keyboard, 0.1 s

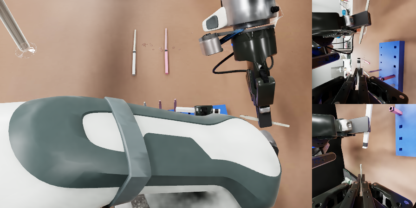R 175 537 292, 16 65 -74, 6 74 67, 4. L 59 537 307, 2 44 90, 3 90 -44, 6. Camera 706, -4 85 52, 100 5 0

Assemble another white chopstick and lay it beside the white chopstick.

R> a7 f2 k1 q1 l1 x4 L> d4 r1 j1 x6
